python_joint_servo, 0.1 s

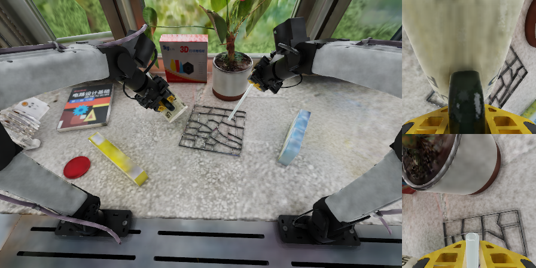R joints 16 94 74 -29 -6 48, 425 -165 183, 61 29 -74, -30 -78 -56, 9. L joints -23 91 72 -43 11 -63, 344 132 157, 36 -35 -87, 51 -70 50, 20. Camera -91 -2 560, 60 3 -80, 3 -100 -1
right.servo_j([0.285, 1.640, 1.299, -0.501, -0.105, 0.842])
right.gripper.move(0.009)
left.servo_j([-0.397, 1.583, 1.258, -0.759, 0.198, -1.096])
left.gripper.move(0.020)

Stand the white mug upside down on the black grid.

right.gripper.move(0.002)
left.servo_j([-0.637, 1.516, 1.222, -0.704, -0.209, -1.275])
left.gripper.move(0.000)
